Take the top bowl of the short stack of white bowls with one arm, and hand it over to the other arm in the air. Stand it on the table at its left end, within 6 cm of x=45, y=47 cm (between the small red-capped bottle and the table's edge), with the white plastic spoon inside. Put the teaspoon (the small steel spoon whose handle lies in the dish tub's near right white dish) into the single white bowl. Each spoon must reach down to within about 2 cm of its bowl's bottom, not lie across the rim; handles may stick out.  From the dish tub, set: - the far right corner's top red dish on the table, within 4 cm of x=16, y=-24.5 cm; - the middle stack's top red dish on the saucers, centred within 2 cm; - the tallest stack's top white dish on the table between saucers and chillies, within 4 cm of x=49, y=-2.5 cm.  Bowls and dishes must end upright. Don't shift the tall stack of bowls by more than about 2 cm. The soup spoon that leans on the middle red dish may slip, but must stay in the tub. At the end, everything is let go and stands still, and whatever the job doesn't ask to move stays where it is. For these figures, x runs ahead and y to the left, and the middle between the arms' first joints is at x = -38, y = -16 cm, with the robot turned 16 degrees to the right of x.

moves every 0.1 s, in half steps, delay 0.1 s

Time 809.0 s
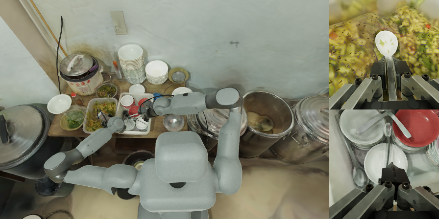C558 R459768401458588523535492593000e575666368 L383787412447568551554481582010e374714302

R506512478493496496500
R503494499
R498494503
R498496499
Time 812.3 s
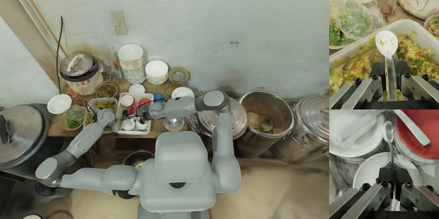C558 R451786403458588521537495593005e564678373 L375765411447568550554481582010e372707295

hold
hold
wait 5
R501496498 L485498505
R503492499 L470498510499500497491
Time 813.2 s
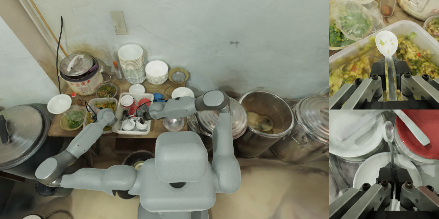C558 R451786403458588521537495593005e565677373 L375765412447568551554481582010e372707295

R504484498 L444496515498498496491
R504478498 L429494520496496495491
R501478498 L430492519498494496491
R501474498 L431492521498496496491
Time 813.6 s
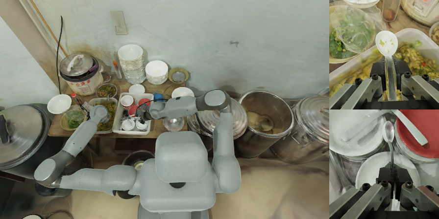C558 R451784402458588521537496593005e566676372 L365764415449571549553481583010e372706294

R501466498 L429494520497498493491
R500462500 L424492522499496495491
R499474502 L450494514
R501470503 L451496515498496496491
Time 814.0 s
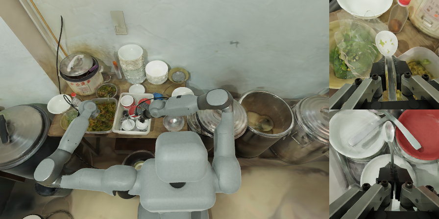C558 R451778402458588521537496593005e567673371 L352763419451573547552481584010e372706294

R503460502 L443496521496498495491
R501448505503498499496 L423492523499496495491
R501464503 L450496514
R508466510500498496496 L451500512498496496491
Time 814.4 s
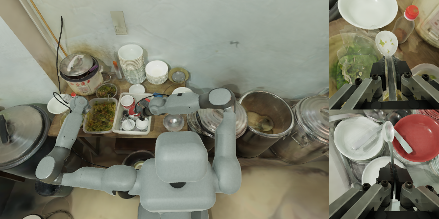C558 R452771402458588521536495593005e568668369 L341762422453576545550481584010e372707298

R521460515500498493496e499452478 L443504521496498495491
R525446529501498494496e498440473 L425502523499496495491
R519464523503498495496 L448500513
R531480526504498493496 L451508512498496496491
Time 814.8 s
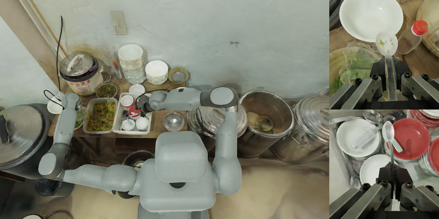C558 R455764405461590520534494594005e568661366 L331763426455578544549481585010e373708303

R546488528501496491496 L444516522496498495491
R558482540502496489496e505462477 L428518522498496496491
R539486533501500494496e491458476 L446512512499494497491
R543490533502498492496 L452516510498496496491
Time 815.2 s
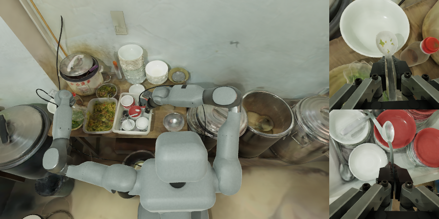C558 R464761410465592519531492595005e570656363 L321765430457580542548481586010e375709310

R556498534502496489496 L449520518498498496491
R568498546502498489496 L436522517496496495491
R546496532501500494496 L454516507498496496491
R544498531501498494496e490476485 L469510505
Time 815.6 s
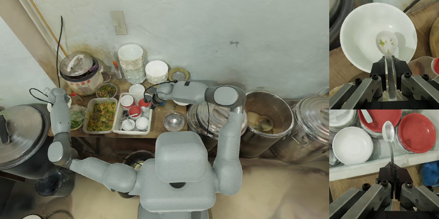C558 R474761416471594519528489595005e571653361 L311768434459582541547481586010e378710318

R555498533501496491496e488472481 L475510503498498499491
R571496548503498488496 L477512507
R546496532502500492496 L482508503
R544496531502498492496 L489504498
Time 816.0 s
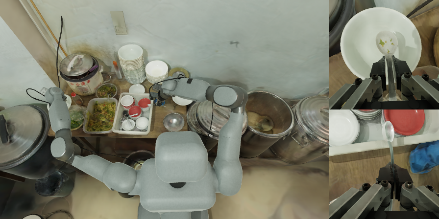C558 R484761422476595519525487596005e570650359 L307770435459582540546480587010e380710323

R555498533501496491496 L497502498e500486504
R566496545502498489496 Le501484503
R545496534501498494496 L495500497
R541494532501498494496
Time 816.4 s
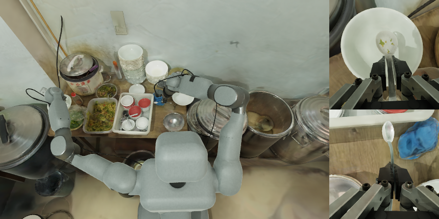C558 R495762428482597518521485597005e571649358 L306770435459582540545481587010e380708324

R555496536501496491496e498494496
R567498543502498489496
R546496532504500493496
R542496530501498494496 Le499484502
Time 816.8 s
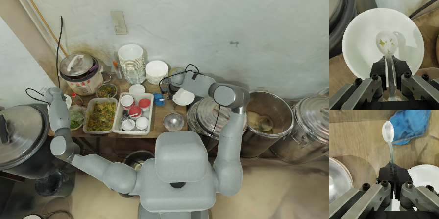C558 R505762434487597519518484597005e571649358 L306770435459582539545481587010e380708324

R555496533501496491496 Le499482502
R568498546502496489496 L495498497
R543500529501498494496
R543506529501500494496e513516510
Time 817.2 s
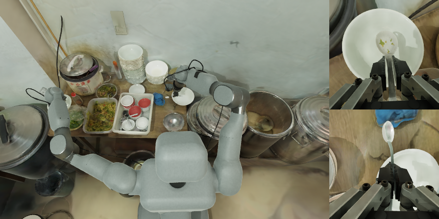C558 R515761440492598519514482597005e571650359 L306770435459582539545481587010e380706323

R552510534501496491496e515522514
R562514540501496491496
R539508528
R535512523500500496496 Le499484502
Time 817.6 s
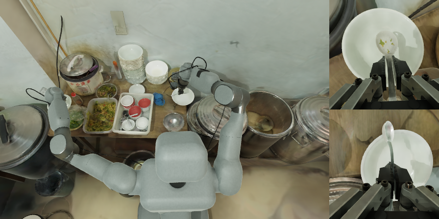C558 R525763446497598520510481598005e573653361 L306770435459582539545481587010e380706324

R534518525500498493496 Le499482502
R537522525500498493496 L496500495
R528518519500498496496e513526513
R523512516500498496496e519524511
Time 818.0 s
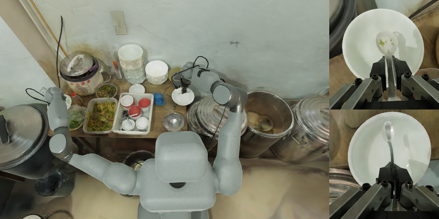C558 R532767451501598520507480598005e572656363 L306770435459582539545481587010e380704323

R512508512
R506506509
R509504508501500498496
R511506509 Le502486504
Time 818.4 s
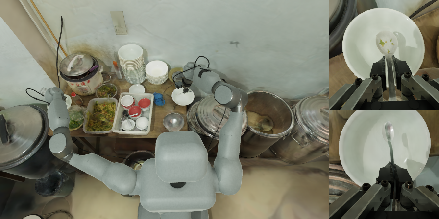C558 R535769453502598520506480598005e574660365 L306770435459582539545481587010e380704323

R513506510499500497496 Le502484504
R514508508 L497498498
R509506508501500498496e510514506
R507504504e512512503
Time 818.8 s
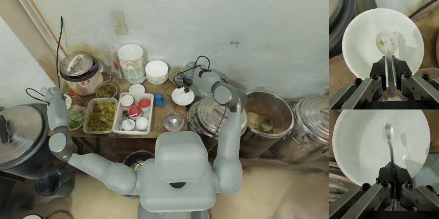C558 R537770454504598520505480598005e574661365 L306770435459582539545481587010e380702323

hold
hold
hold
hold
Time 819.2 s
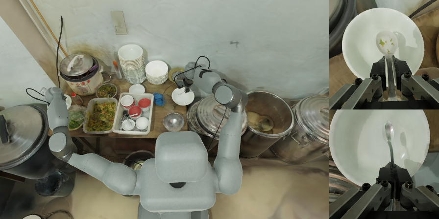C558 R537771455504598520505480598005e576662366 L306770435459582539545481587010e380702323

hold
R500510500 L498512503
R500522500 L497524505
R500536500 L493540503
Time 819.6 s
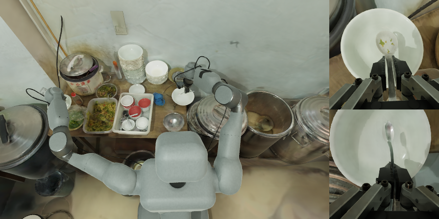C558 R537772455504598520506480598005e576663366 L306771436459582540545480587010e380702324

R500538500 L492544502
R501536498 L490540501
R500524500e509522508 L493528500
R500520500e510520506 L494522499
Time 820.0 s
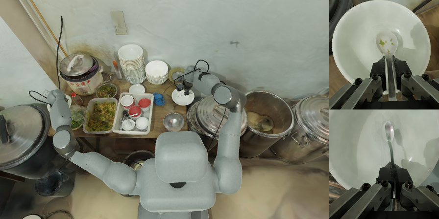C558 R538778455504598520506480598005e576666368 L305778437459582540545480587010e382705327

R496518500 L497520498
R497516501 L497520498
R499514502 L498518499
R501510503 L499516497
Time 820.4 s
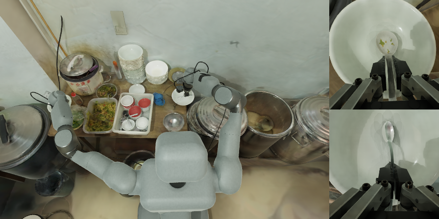C558 R537782454504598520506480598005e577669369 L304782437459582540545480587010e382706328

R501510503 L499516497e505496510
R500510504 L499518497e505496510
R499508502 L496510495
L498504496
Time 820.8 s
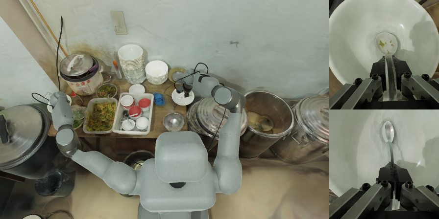C558 R538784454504598520506480598005e577670369 L304784437459582540545480587010e383705329

R498498503501498498516 L498502496498500499514
R499498502501498498516 L499502497498500499511
R499498502500500500513e506508501 L501502498500500500509
Re509508501
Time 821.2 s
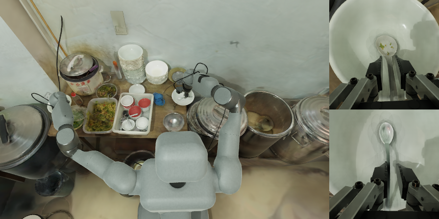C558 R537784454505598520505480598018e577670369 L304784437459582539545481587019e383706330

hold
hold
hold
hold
hold
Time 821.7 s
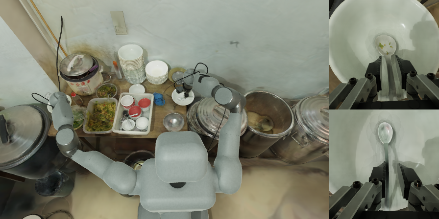C558 R537784455504598520505480598020e578671369 L304785437459582540545481587019e383706329

hold
hold
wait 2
R501488498 L505490496
R500476496 L508480491
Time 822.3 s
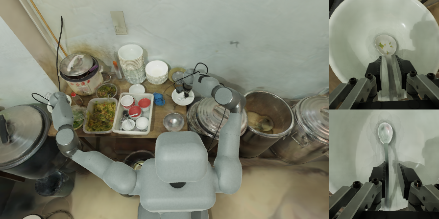C558 R537784454504598520505480598020e578670369 L304785436459582539545481587019e382705328

R498446492 L517460487
R496424488 L527446486
R479418480502498504500 L533438487
R464424474503496507500 L535434488
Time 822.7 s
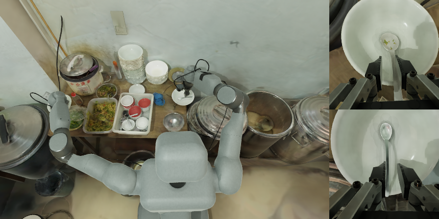C558 R537774452504598520506480598020e579665366 L307778432459583538545482588019e379702321

R448446466502494508500 L532436494
R439462465501494510500 L529440499
R441474466501494510500e512486488 L526446499
R443476467501494510500 L519458500
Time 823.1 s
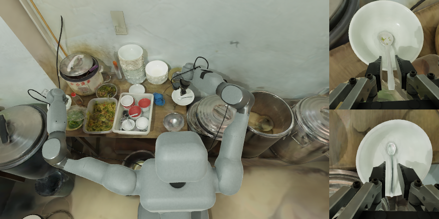C558 R527764446498598520504480598020e581658363 L312766429459583538545482587019e376699314

R438474467503494511500 L512468500
R434474467503492511500 L512474500
R460484478501494505500 L507482500
R459488480501496505500 L503492502
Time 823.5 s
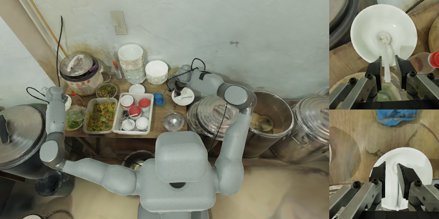C558 R516760440490597521501479598020e583656361 L314761428459582539545481587019e375698312

R445488476502496508500
R429484466503494511500e488484493
R429490471503494511490e483486497 L501496503
R431496472502492508490
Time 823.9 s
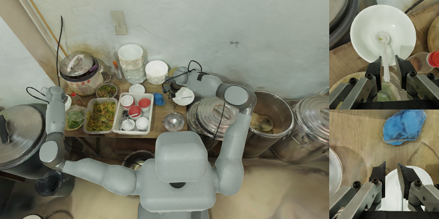C558 R505758435483596522501478598019e582655361 L315761428459582539545481587019e375698312

R429502474501492510492
R451504480500494507500
R453506481501496505500 Le500488500
R439506482502494508500 Le500486500
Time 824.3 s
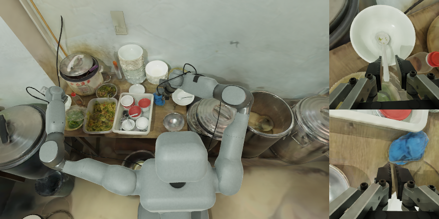C558 R493758431477595522498477597009e579656361 L315760429459582540545481587019e375698312

R423510472501492510500
R450508482500496507500
R450508482500496507500e479500504
R439508482502494508500e474504508
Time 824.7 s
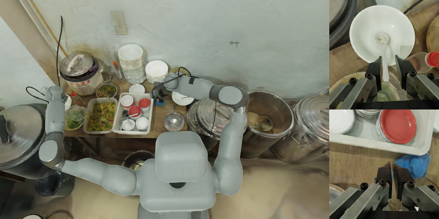C558 R482759428471593522497476597008e576658363 L315760429459582539545481587019e375697312

R435510477502492508500
R458506484501496505500
R466512491500498504500
R464516494
